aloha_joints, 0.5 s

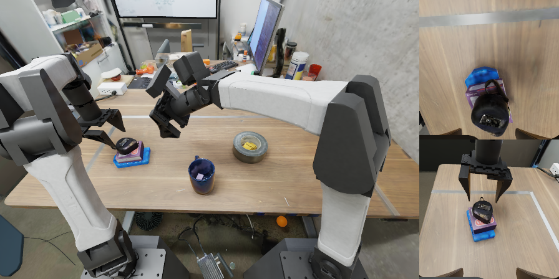R joints 45 113 99 -25 -27 -28, 335 170 184, 17 82 -55, 99 -12 11, 74. L joints 25 119 108 -83 2 -61, 349 361 124, -4 -5 -100, 100 -9 -3, 74. Camera -61 26 545, 69 2 -73, 2 -100 -1
[0.428, 2.069, 1.893, -1.448, 0.031, -1.058, 1.00, 0.785, 1.967, 1.730, -0.434, -0.477, -0.487, 0.99]

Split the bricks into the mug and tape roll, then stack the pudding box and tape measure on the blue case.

[0.425, 2.050, 1.900, -1.452, 0.037, -1.061, 1.00, 0.785, 1.967, 1.730, -0.434, -0.477, -0.487, 0.99]
